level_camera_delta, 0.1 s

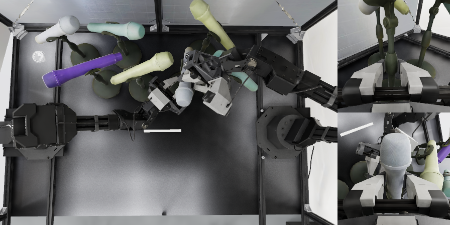R 56 657 140, -64 76 -10, -73 -57 38, 34. L 64 800 182, 70 13 70, 71 0 -70, 24. Camera 927, 1 100 8, 100 -1 0

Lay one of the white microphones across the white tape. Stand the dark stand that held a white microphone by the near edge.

R497487483501498501466 L495511502500499501476
